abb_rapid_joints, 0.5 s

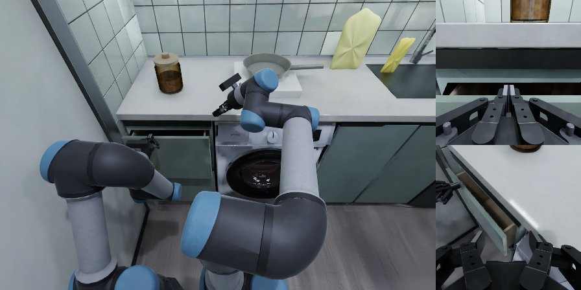R joints -192 -90 95 -119 -53 -56, 607 -40 930, 43 52 -73, 78 -63 1, 60. L joints -184 -60 129 -238 -86 -1, 622 310 744, 98 1 -18, 1 -100 0, 1. Camera -126 -66 1496, 68 4 -73, 4 -100 -2
T_ROB_R: MoveAbsJ [-192.1,-90.0,95.5,-118.6,-52.7,-55.7], vmax, fine, tool0;
T_ROB_R: g_MoveTo 60.0;
T_ROB_L: MoveAbsJ [-183.8,-60.1,128.8,-238.5,-85.9,-0.6], vmax, fine, tool0;
T_ROB_L: g_MoveTo 1.4;

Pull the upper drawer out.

T_ROB_R: g_MoveTo 59.8;
T_ROB_L: MoveAbsJ [-183.3,-74.6,121.8,-192.3,-87.2,-2.0], vmax, fine, tool0;
T_ROB_L: g_MoveTo 0.0;
